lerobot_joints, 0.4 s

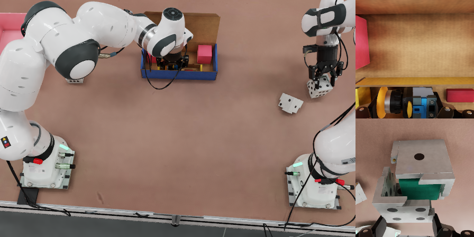R joints 5 24 -8 -122 -9 101 -12, 359 -596 88, -69 -18 -71, 25 -97 0, 67. L joints -58 38 10 -107 -10 142 -43, 431 61 23, 0 0 -100, 4 -100 0, 70. Camera -302 3 1166, 39 1 -92, 7 -100 2
{"right_j1.pos": 5.1, "right_j2.pos": 23.8, "right_j3.pos": -8.1, "right_j4.pos": -122.1, "right_j5.pos": -8.9, "right_j6.pos": 101.5, "right_j7.pos": -12.0, "right_grip.pos": 76, "left_j1.pos": -58.0, "left_j2.pos": 37.6, "left_j3.pos": 9.9, "left_j4.pos": -106.6, "left_j5.pos": -10.4, "left_j6.pos": 142.2, "left_j7.pos": -43.1, "left_grip.pos": 79}

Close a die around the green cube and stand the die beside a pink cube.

{"right_j1.pos": 4.6, "right_j2.pos": 26.2, "right_j3.pos": -8.4, "right_j4.pos": -119.6, "right_j5.pos": -9.0, "right_j6.pos": 101.6, "right_j7.pos": -13.2, "right_grip.pos": 31, "left_j1.pos": -58.0, "left_j2.pos": 37.6, "left_j3.pos": 9.9, "left_j4.pos": -106.6, "left_j5.pos": -10.4, "left_j6.pos": 142.4, "left_j7.pos": -43.1, "left_grip.pos": 34}
